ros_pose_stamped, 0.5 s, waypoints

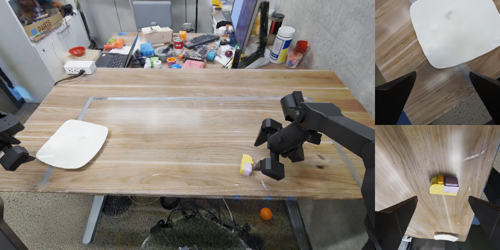R 390 -188 78, 17 39 -91, -97 23 -9, 86. L 396 557 94, 37 -14 -92, -60 -79 -12, 86. Camera 17 25 622, 68 1 -73, 1 -100 -1
right_pose: {position: {x: 0.3902, y: -0.1878, z: 0.0785}, orientation: {x: -0.614, y: 0.759, z: 0.098, w: 0.192}}
right_gripper: {position: 0.0858}
left_pose: {position: {x: 0.3957, y: 0.5565, z: 0.0939}, orientation: {x: 0.925, y: -0.324, z: 0.201, w: 0.004}}
left_gripper: {position: 0.0860}

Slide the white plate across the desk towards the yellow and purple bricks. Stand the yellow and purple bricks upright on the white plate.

right_pose: {position: {x: 0.3902, y: -0.1858, z: 0.0725}, orientation: {x: -0.587, y: 0.779, z: 0.118, w: 0.188}}
left_pose: {position: {x: 0.3916, y: 0.5645, z: 0.0879}, orientation: {x: 0.923, y: -0.329, z: 0.201, w: 0.004}}
